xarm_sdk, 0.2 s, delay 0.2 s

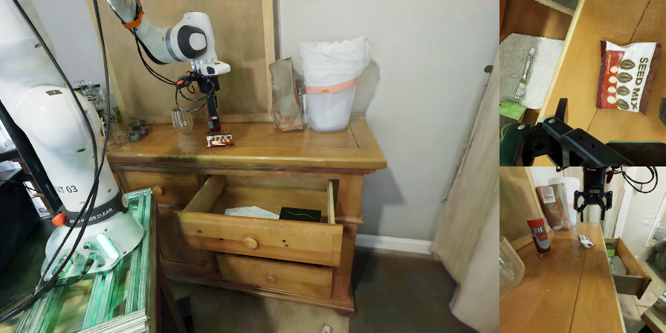R 364 305 106, 2 0 -100, 22 98 0, 87. Camera 215 -570 368, 25 85 -46, 94 -33 -10
arm.set_servo_cartesian([363.6, 305.0, 106.2, 179.9, 1.2, 167.4])
arm.set_gripper_position(850)

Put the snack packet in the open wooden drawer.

arm.set_servo_cartesian([375.5, 335.3, 102.6, 179.6, 0.2, 168.9])
